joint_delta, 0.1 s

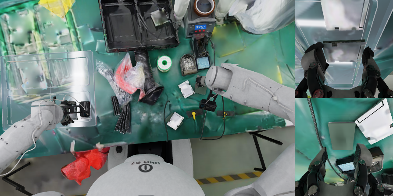R joints 21 -53 -59 -96 -116 -36 -19, 378 -265 41, 0 0 -100, 22 98 0, 59. L joints 75 -14 -45 -114 60 -43 -50, 245 372 45, 0 0 -100, -100 -5 0, 74. Camera 287 -13 977, 3 2 -100, -1 -100 -2

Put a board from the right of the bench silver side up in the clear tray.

R491497501507501504503501 L502492503509507499504460
